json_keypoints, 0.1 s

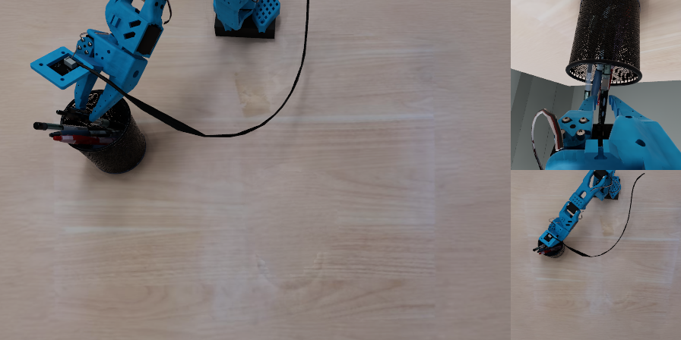R 237 -178 123, 68 -48 -56, 51 85 -11, 13. Camera 466 47 538, -36 -3 -93, -6 100 0
{"arm": {"points": [154.9, -121.2, 189.8, 228.4, -192.4, 124.9, 245.0, -164.5, 121.4]}}

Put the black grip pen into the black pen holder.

{"arm": {"points": [150.4, -116.9, 204.2, 218.3, -194.6, 138.0, 243.7, -151.6, 132.6]}}
